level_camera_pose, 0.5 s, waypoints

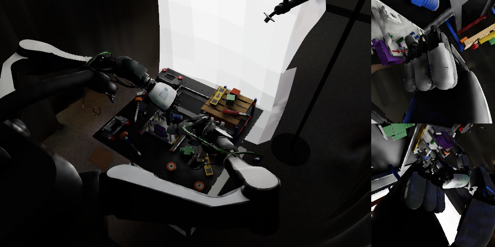R -36 768 621, -87 4 49, -41 -60 -69, 46, tips 36 106 71, 37 36 77, 23 74 6, 39 72 -7, 54 70 -19. L -110 851 735, -22 81 -54, 96 9 -26, 80, tips 31 -126 77, 34 -22 81, 19 -74 13, 34 -73 -1, 49 -73 -14. Camera 899, 0 77 64, 100 0 0
R491692405413504549459440431046t500500500i500500500m500500500r500500500l500500500 L473713434478581446596509474080t500500500i500500500m500500500r500500500l500500500

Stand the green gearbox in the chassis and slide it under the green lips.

R495697403417546531453471417052i500501500 L473713434478581446596509474085
